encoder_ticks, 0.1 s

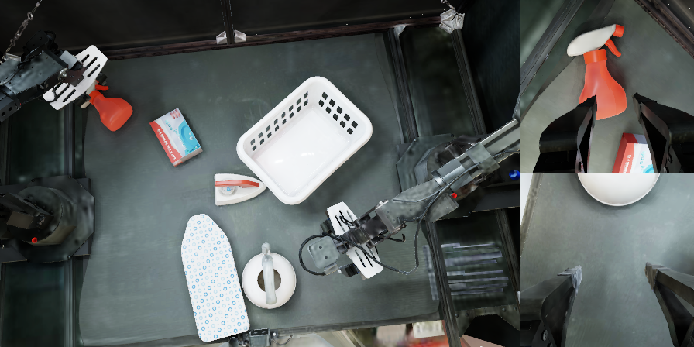R joints 26 -13 43 1 34 6, -155 -172 101, -19 36 -91, 93 35 -6, 63. L joints 55 -13 36 16 56 -85, 273 325 120, 28 6 -96, 64 -76 14, 36. Camera -194 -23 1018, 24 -2 -97, -11 -99 -1
2344,1905,2542,2062,2438,2121,63,2672,1906,2458,2225,2683,1081,36

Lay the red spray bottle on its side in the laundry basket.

2344,1905,2542,2062,2438,2121,63,2804,1921,2440,2055,2680,1258,45
